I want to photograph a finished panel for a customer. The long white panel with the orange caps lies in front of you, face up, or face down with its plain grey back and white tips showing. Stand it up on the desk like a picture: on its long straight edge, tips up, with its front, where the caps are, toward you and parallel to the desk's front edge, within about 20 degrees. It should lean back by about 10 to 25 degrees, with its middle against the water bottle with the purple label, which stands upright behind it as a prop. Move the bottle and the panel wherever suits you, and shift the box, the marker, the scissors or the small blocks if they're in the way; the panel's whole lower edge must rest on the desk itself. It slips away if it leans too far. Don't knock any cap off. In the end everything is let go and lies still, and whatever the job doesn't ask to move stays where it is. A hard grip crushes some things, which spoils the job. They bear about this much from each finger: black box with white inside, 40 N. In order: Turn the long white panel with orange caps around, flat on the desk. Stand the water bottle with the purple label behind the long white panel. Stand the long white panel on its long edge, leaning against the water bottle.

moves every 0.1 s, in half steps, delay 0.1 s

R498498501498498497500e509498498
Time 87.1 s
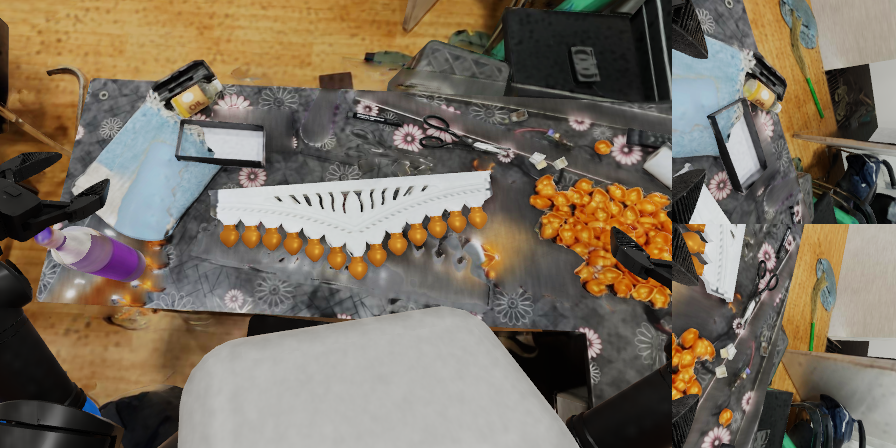C576 R617668295480559579597497526093e571662198 L391669317536558573589502455092e409659205

R493492508493488485500e529492492
R484486515486476473500e557482485
R471488518479466460500e581468480
R458498515472458451500e597456474
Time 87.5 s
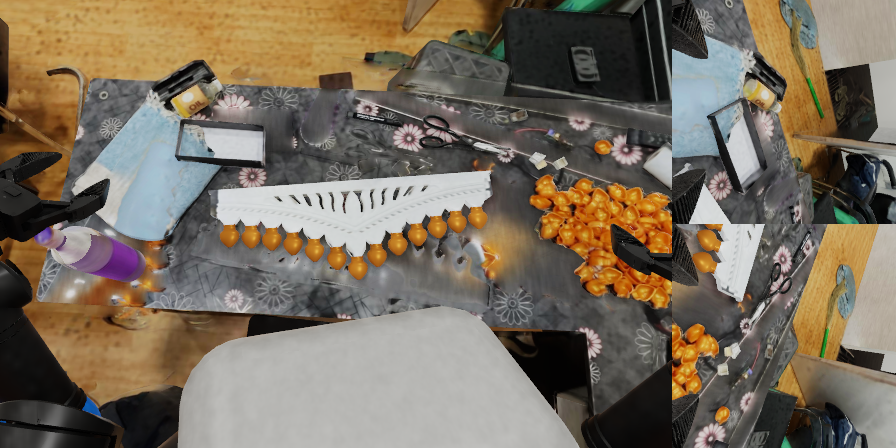C576 R614666298481569570590484540093e580658196 L391669317536558573589502455092e409659205

R447516504467452445500e605442476
R443534489464448444500e605430478
R445550469459448445500e602420484
R453560453458450449500e593414493
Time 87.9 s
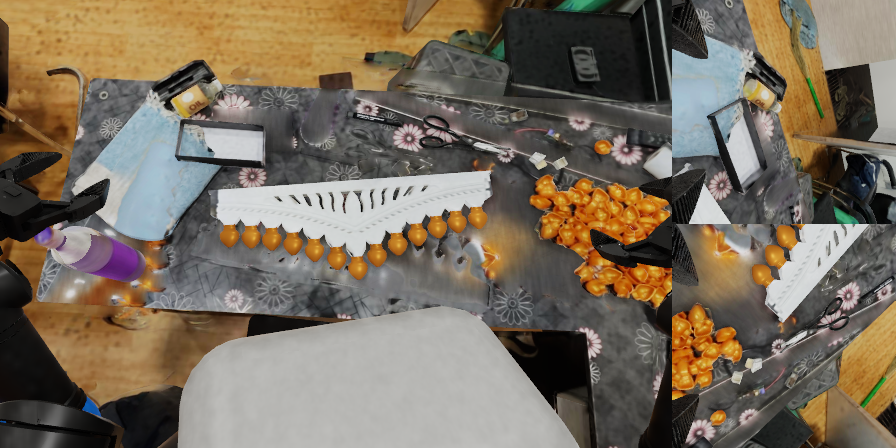C576 R606669298491587549565468569093e598647193 L391669317536558573589502455092e409659205

R460564440460454455500e577418498
R475558436463460463500e560426501
R485546443471470472500e542442502
R494528464482482484500e524464501
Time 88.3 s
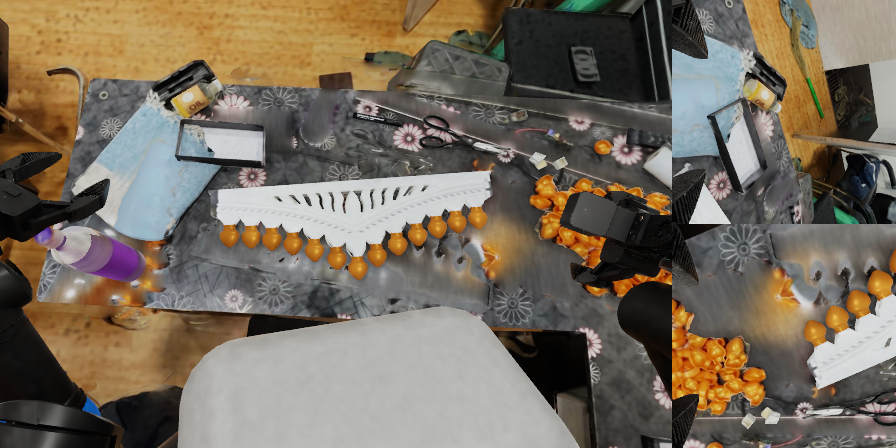C576 R600681286509597523530476592093e613632193 L391669317536558573589502455092e409659205

R495514481492492493500e509484498
R498504494
hold
hold
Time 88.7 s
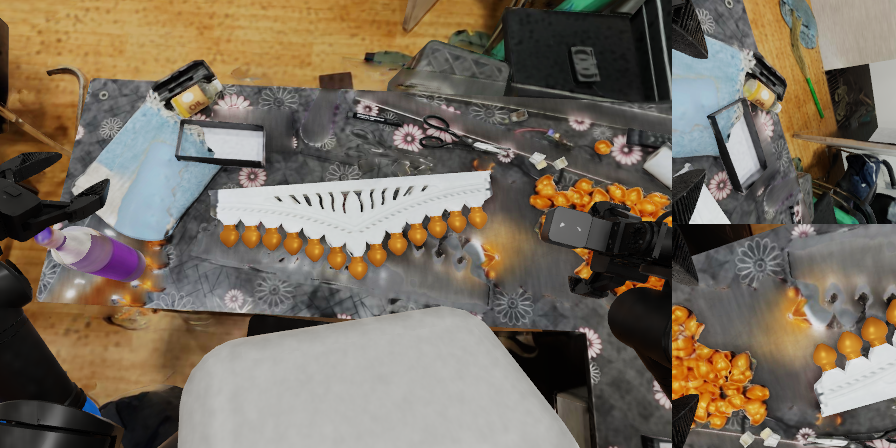C576 R599682284511597520526478594093e614629193 L391669317536558573589502455092e409659205

hold
R502506503e497504500
R508522514e489518506
R511546527498498497500e479534519
R508570539497496492500e469548535
R495588552494490489500e460558549
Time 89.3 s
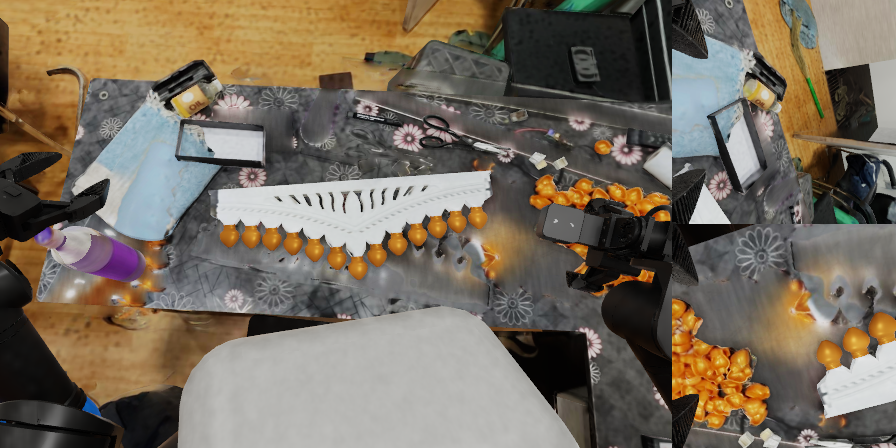C576 R602691288514597519523478595093e611635197 L391669317536558573589502455092e409659205

R478600563490484487500e451562567
R460602575489476483500e443558583
R442596584488466479500e437550595
R428584590487460474500e434540603
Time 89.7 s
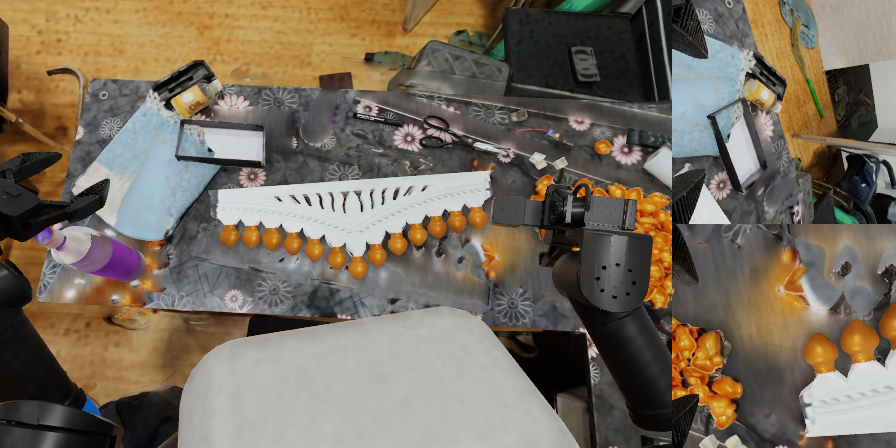C576 R595711302524596515504484599093e600645211 L391669317536558573589502455092e409659205

R425564595489456470500e433526606
R425544595490454467500e436512604
R434524590492456468500e442500594
R446508580495460468500e451494580
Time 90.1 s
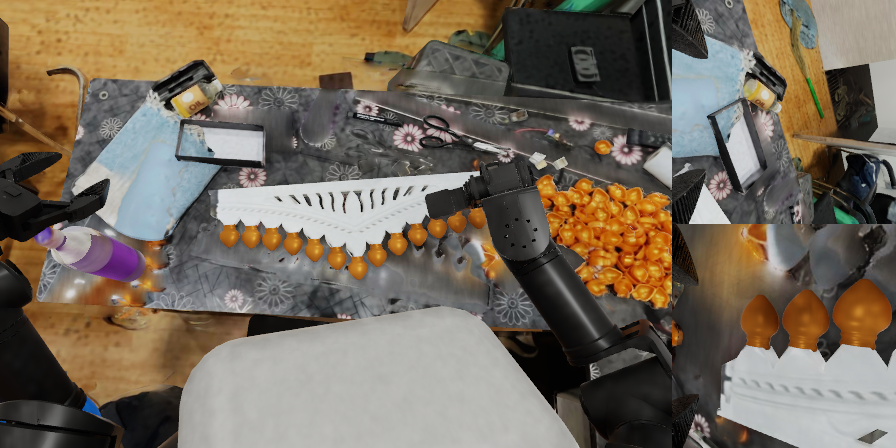C576 R581721320540590518470494595093e589649229 L391669317536558573589502455092e409659205

R465498563497470474500e463490560
R480494539499482483500e477492536
R494494518501494494500e491496515
R497500505
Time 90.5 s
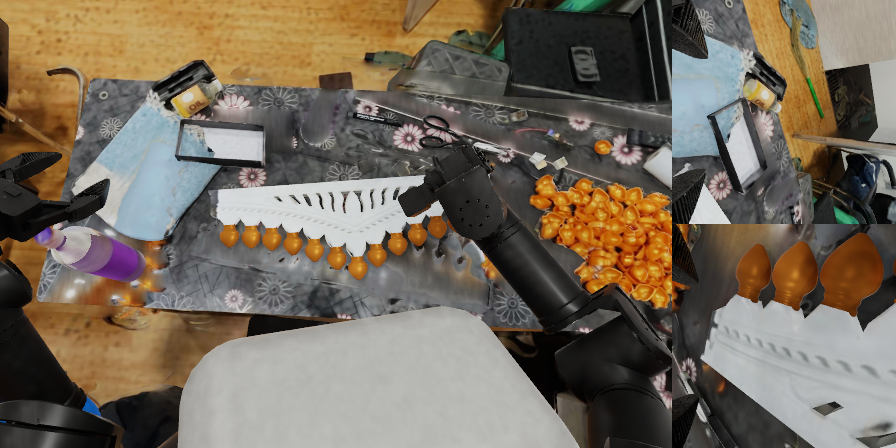C576 R576721329548584524457499590093e583648239 L391669317536558573589502455092e409659205

hold
hold
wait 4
R504506502
R507514502
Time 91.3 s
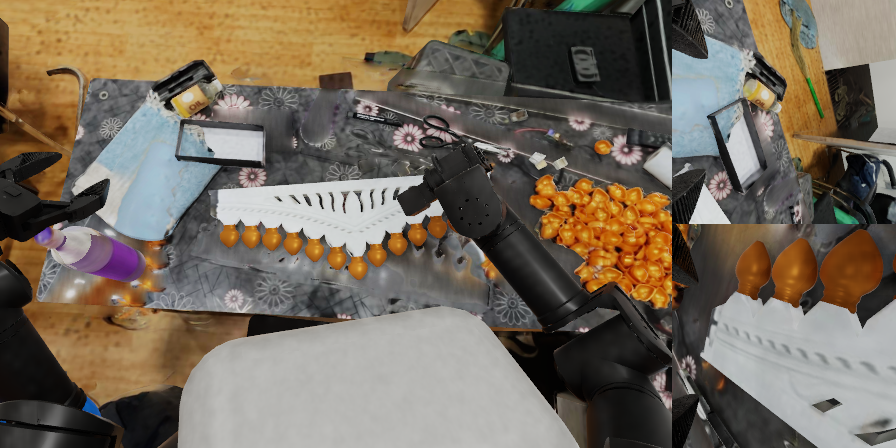C576 R576721329548585524456499590093e582648239 L391669317536558573589502455092e409659205

R508518501
R507516502
R507516502
R506514501
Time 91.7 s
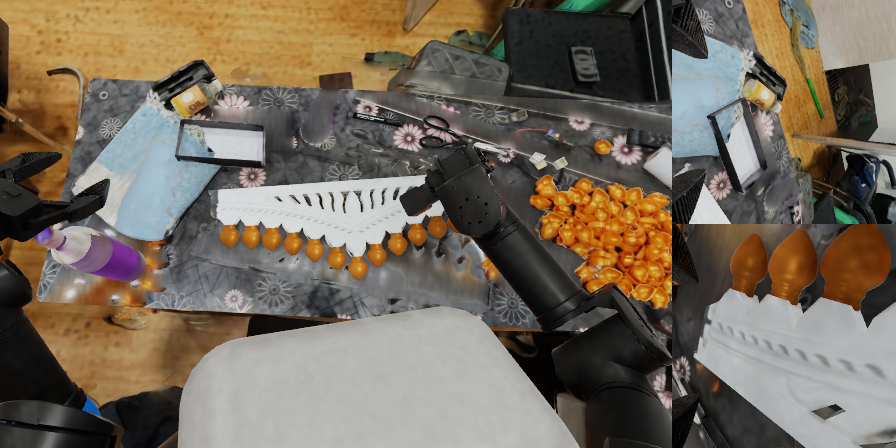C576 R578724330548585524457499590093e582648239 L391669317536558573589502455092e409659205

R506512501
R503510500
R503508500
R503508500
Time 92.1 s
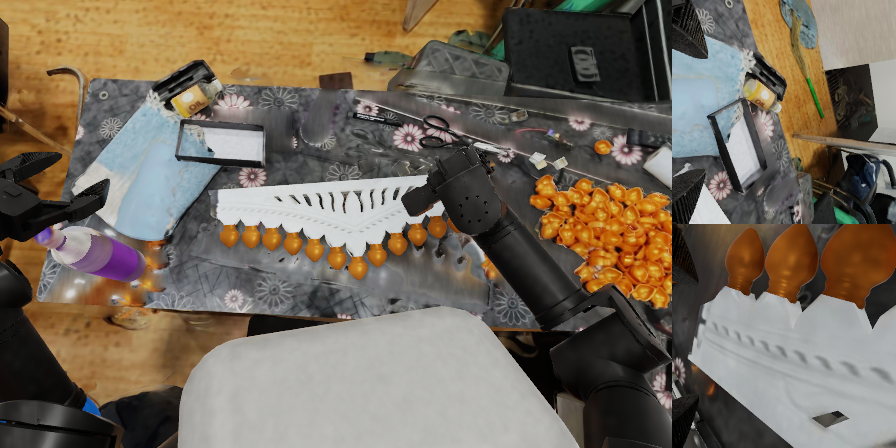C576 R579726330548585524457499590093e581648239 L391669317536558573589502455092e409659205

R503508500
R503508500
R504508502
R504508502
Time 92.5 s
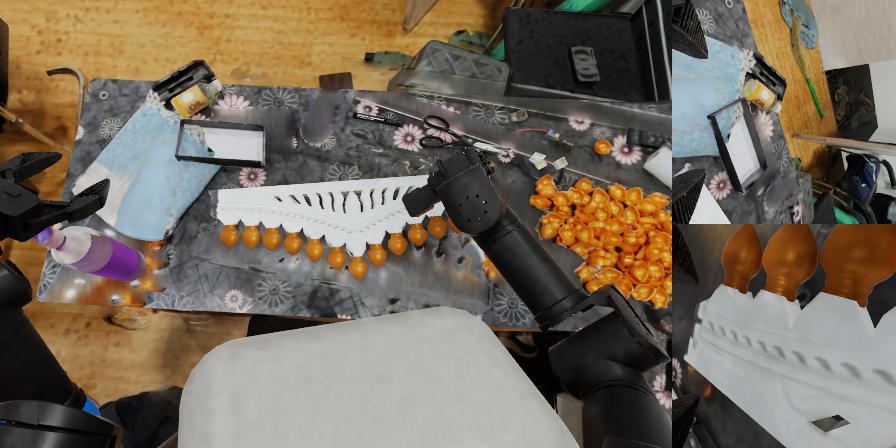C576 R580728331548585524457499590093e581649240 L391669317536558573589502455092e409659205

R504508502
R503508500
R503508500
R503510500
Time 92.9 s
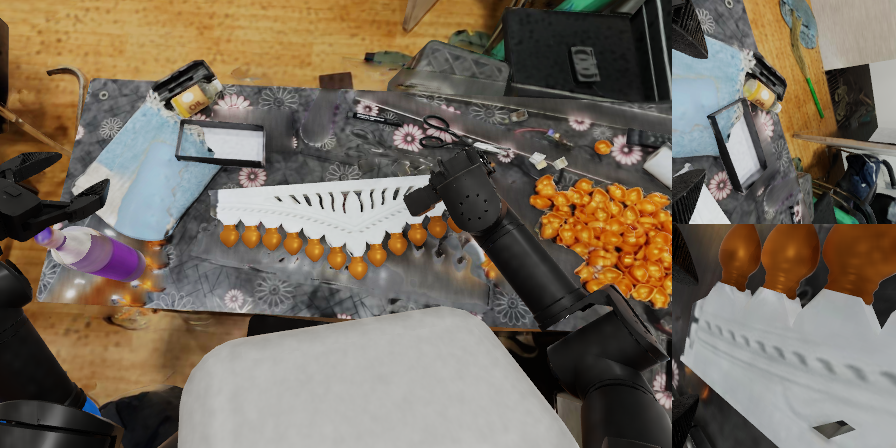C576 R580730331548585524457499590093e580649240 L391669317536558573589502455092e409659205

R504510502
R503506500
hold
hold
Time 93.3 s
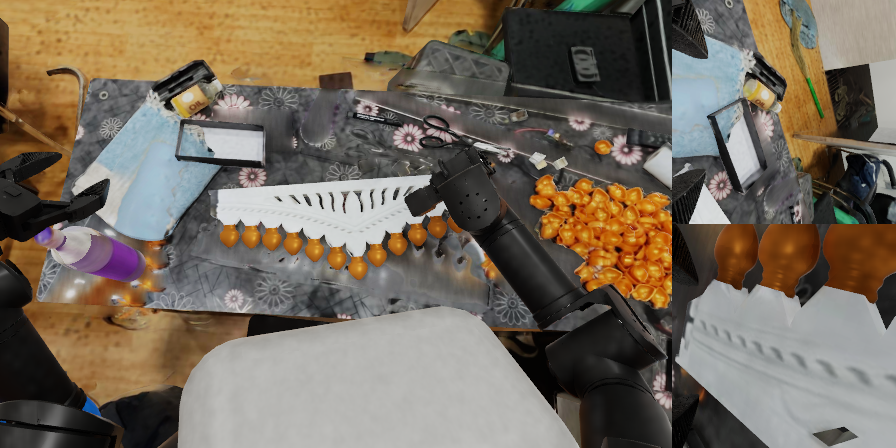C576 R581731331548585524457499590093e580649240 L391669317536558573589502455092e409659205

hold
hold
R500500500499500498460
R500500500499500498460
R500498500500500500460
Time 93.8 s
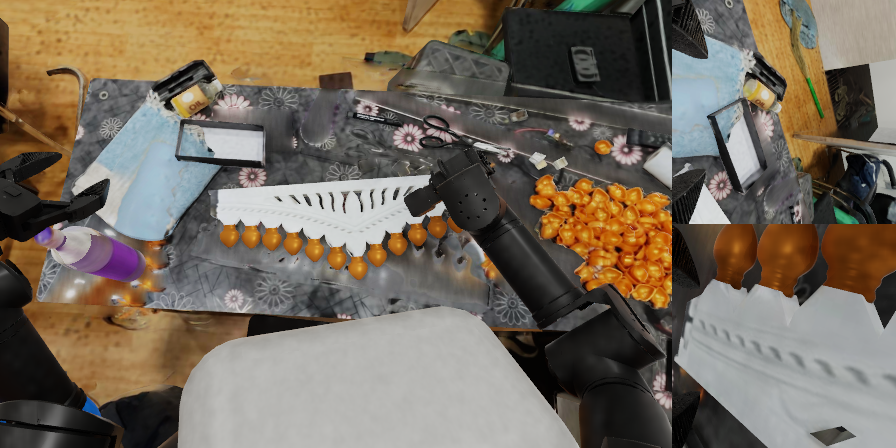C576 R581731331548585524457499590084e580649241 L391669317536558573589502455092e409659205

R502500499500500500460
R502500499500500500460
R502500499500500500460
R488498501500494500490
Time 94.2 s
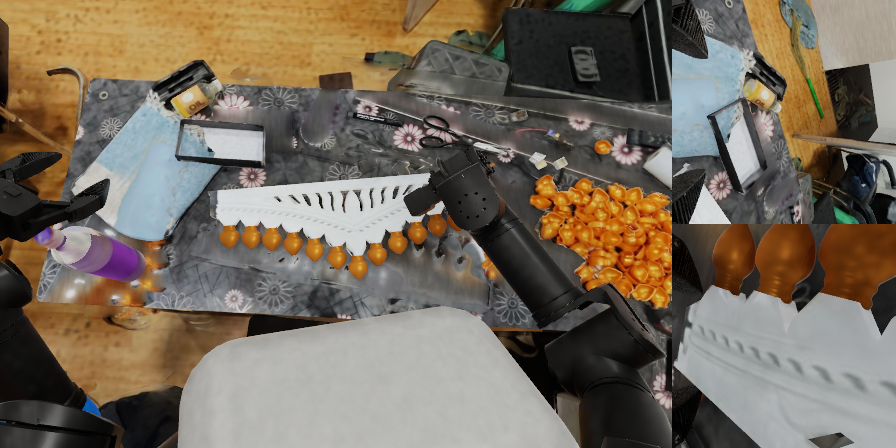C576 R581731331548585524457499590078e580648241 L391669317536558573589502455092e409659205

R478498505500486500490
R471498508500484500490
R475498507502486499490
R473498508502484499490
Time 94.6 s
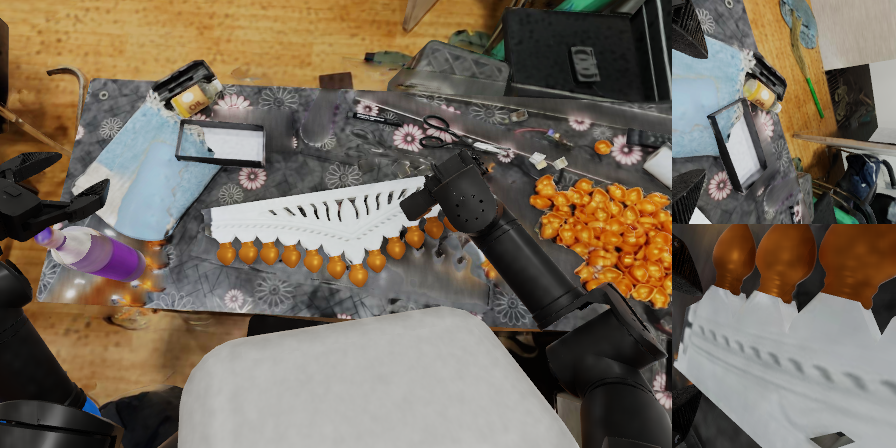C576 R576730333545585528448499586078e580648240 L391669317536558573589502455092e409659205

R472498509500484500490
R473498508500484500490
R473496511502486499490
R484498505502492499490
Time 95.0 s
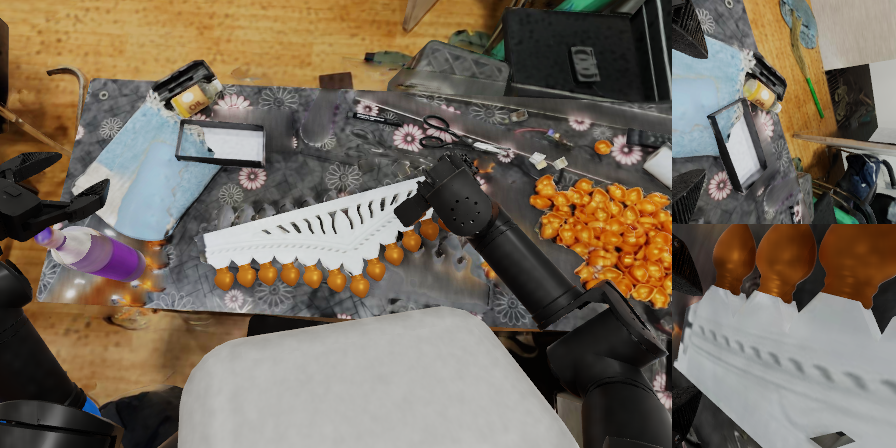C576 R570731334542585533439499579078e580648241 L391669317536558573589502455092e409659205

R482496506500490500490
R476498509500486500490
R473498511502484499490
R473498511502484499490
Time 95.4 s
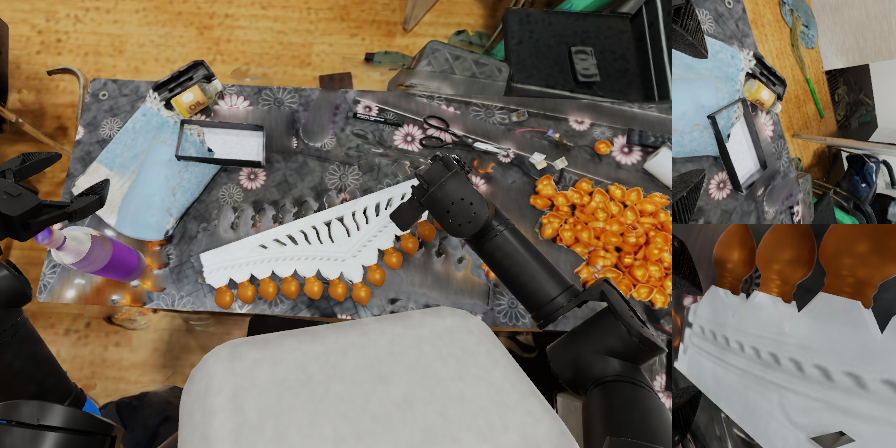C576 R566731335539585536434499575078e580648241 L391669317536558573589502455092e409659205

R482498506500490500490
R484496505500492500490
R478496507500488500490
R469498509500484500490
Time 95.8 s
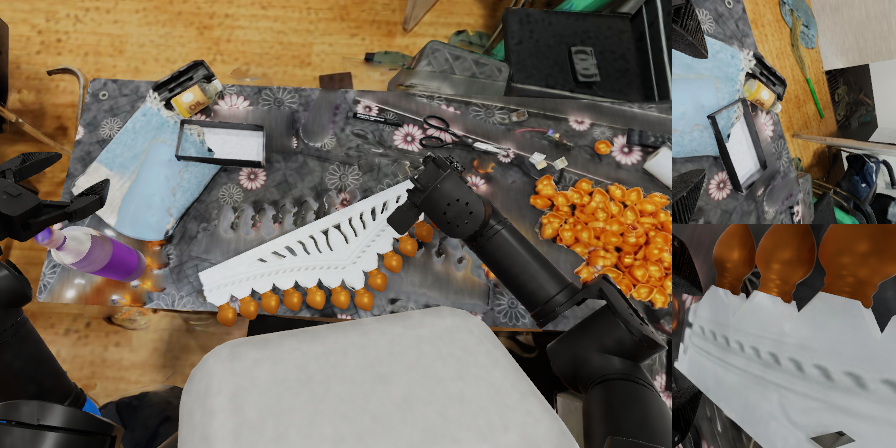C576 R561731336536585539427499568078e580648242 L391669317536558573589502455092e409659205

R472498509502484499490
R482498506502490499490
R485498507500492500490
R482498506500490500490
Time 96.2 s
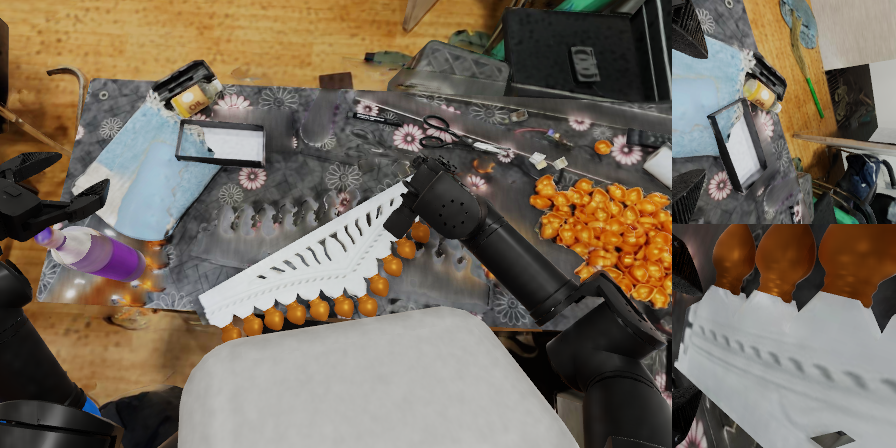C576 R556731338533585542422499562078e580647243 L391669317536558573589502455092e409659205

R481498508502490499490
R482498506502490499490
R484498505500490500490
R487498506500492500490
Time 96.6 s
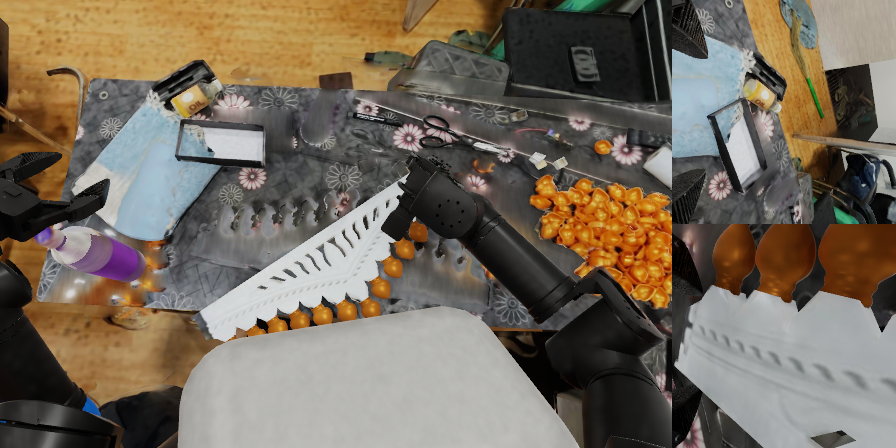C576 R552731339529585544417499556078e579647244 L391669317536558573589502455092e409659205

R491498505500494500490
R491498505500494500490
R490500503502494499490
R490500503502494499490
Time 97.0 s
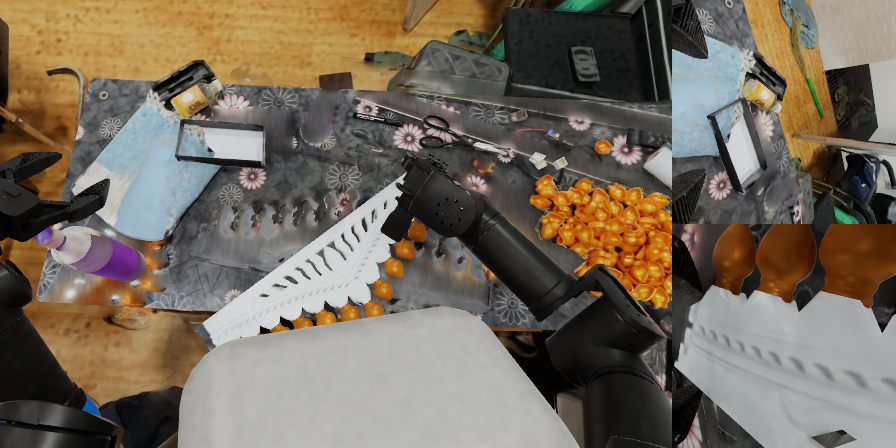C576 R550730340528585546415499553078e579646244 L391669317536558573589502455092e409659205

R490500503
R491498505499496498490
R492498503500494500490
R492498503
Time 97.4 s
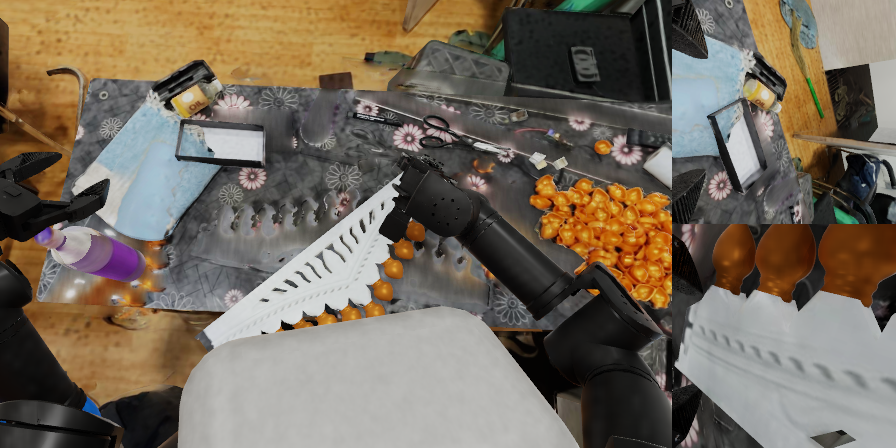C576 R548730340526585547414499550078e579646245 L391669317536558573589502455092e409659205

R494500502500496500490
R492500503499494498490
R492500503500494500490
R492498503502494499490
